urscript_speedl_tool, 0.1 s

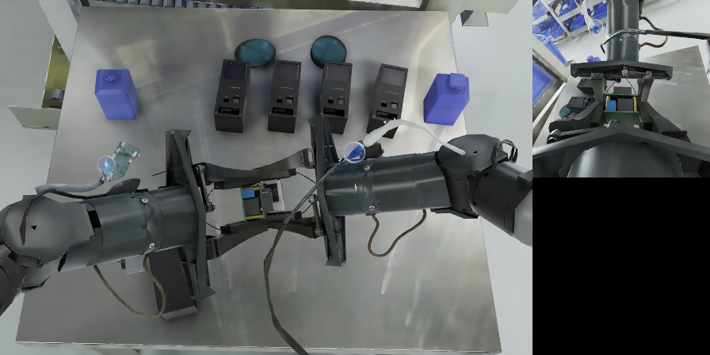R 13 585 240, -88 47 9, -14 -43 89, 37. L -8 539 214, 80 48 36, 16 41 -90, 34. Camera 712, 2 91 41, 100 -2 0

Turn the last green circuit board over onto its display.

speedl(in_tool([0.001, 0.003, 0.003, -0.04, -0.02, 0.03]), a=5) # right
rq_move(81) # right
speedl(in_tool([0.000, 0.000, 0.000, 0.00, 0.00, 0.00]), a=5) # left
rq_move(255) # left
